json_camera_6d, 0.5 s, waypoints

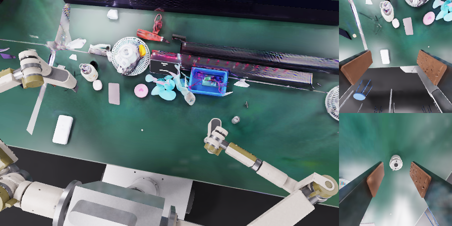R 200 131 1329, -1 20 98, -7 98 -20, 47. L -425 -111 1088, -1 19 98, 97 25 -3, 84. Camera 1420, 0 -19 -98
{"right": {"position": [0.200, 0.131, 1.329], "rotation": [0.997, 0.074, -0.006, -0.074, 0.977, -0.201], "gripper": 0.047}, "left": {"position": [-0.425, -0.111, 1.088], "rotation": [0.249, -0.950, 0.189, 0.968, 0.247, -0.033], "gripper": 0.084}}

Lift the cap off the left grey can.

{"right": {"position": [0.205, 0.135, 1.348], "rotation": [0.997, 0.076, -0.010, -0.077, 0.978, -0.196], "gripper": 0.038}, "left": {"position": [-0.426, -0.108, 1.090], "rotation": [0.249, -0.950, 0.190, 0.968, 0.247, -0.033], "gripper": 0.084}}
